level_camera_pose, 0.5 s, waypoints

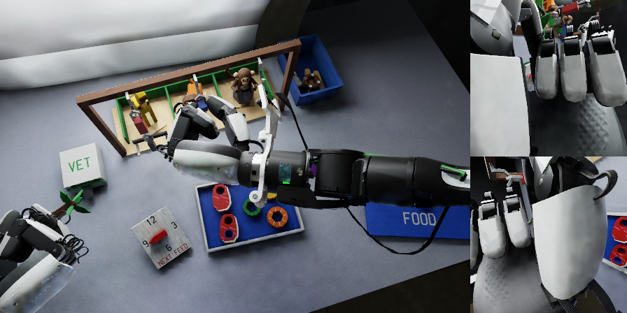R -52 459 271, -24 42 88, 97 0 26, 13, tips 23 92 78, 27 57 84, 23 74 8, 41 72 -2, 58 70 -13. L -310 486 103, -35 57 74, 92 5 40, 11, tips 34 -90 67, 36 -56 74, 15 -76 6, 30 -74 -6, 46 -72 -18. Camera 636, 0 93 37, 100 0 0
R487615318476542588597500526013t500500500i500500500m500500500r500500500l500500500 L423621276465557574592505540011t500500500i500500500m500500500r500500500l500500500

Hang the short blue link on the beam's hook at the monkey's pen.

R504613315473543586596500529000 L423621276465557574592505540000
